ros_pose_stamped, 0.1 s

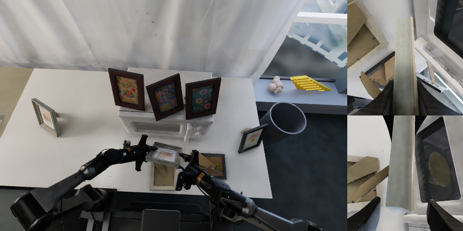R 164 -71 217, 55 58 -60, 79 -12 60, 52. L 212 54 167, 35 -68 -65, 79 -15 59, 20. Camera 4 -38 992, 43 1 -90, 7 -100 2
right_pose: {position: {x: 0.1640, y: -0.0706, z: 0.2170}, orientation: {x: 0.603, y: 0.661, z: 0.446, w: 0.010}}
right_gripper: {position: 0.0518}
left_pose: {position: {x: 0.2123, y: 0.0536, z: 0.1675}, orientation: {x: 0.758, y: 0.499, z: -0.046, w: 0.418}}
left_gripper: {position: 0.0203}

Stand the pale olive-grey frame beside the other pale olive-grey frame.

right_pose: {position: {x: 0.1534, y: -0.0842, z: 0.2267}, orientation: {x: 0.608, y: 0.661, z: 0.439, w: 0.014}}
right_gripper: {position: 0.0523}
left_pose: {position: {x: 0.2177, y: 0.0592, z: 0.1741}, orientation: {x: 0.773, y: 0.475, z: -0.031, w: 0.419}}
left_gripper: {position: 0.0000}
